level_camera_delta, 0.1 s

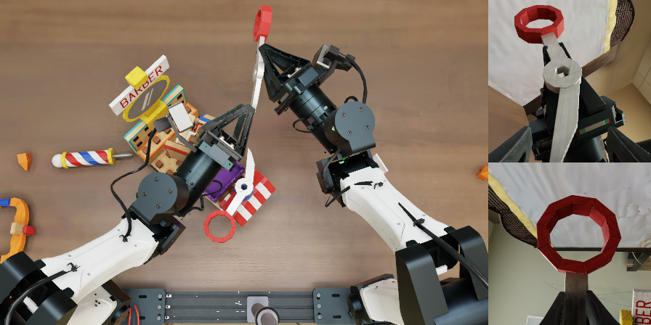R 40 588 365, -66 -20 72, -22 97 7, 15. L 5 608 272, 61 -25 75, 19 -88 -44, 51. Camera 896, 1 96 29, 100 -1 0

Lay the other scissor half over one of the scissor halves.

R500498501500500500485 L512502515497500502499
